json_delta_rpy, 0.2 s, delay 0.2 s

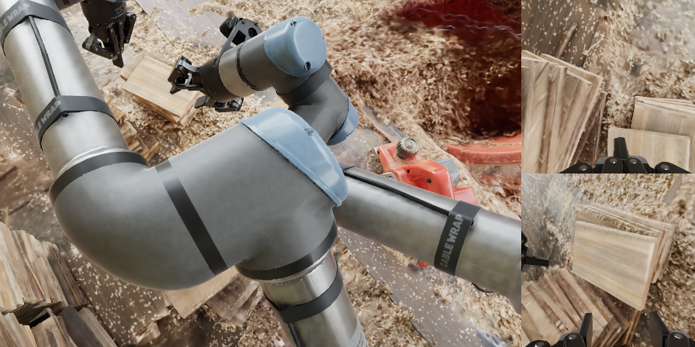R 622 388 158, 28 61 -74, -25 -70 -67, 53. L 723 527 148, -17 13 -98, 82 -52 -22, 0. Camera 194 281 811, 37 -3 -93, -9 -100 0

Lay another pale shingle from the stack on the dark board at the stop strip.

{"right": {"position": {"x": 1.5, "y": 1.8, "z": -1.5}, "grip": 0.59}, "left": {"position": {"x": 1.9, "y": 1.2, "z": -1.7}}}
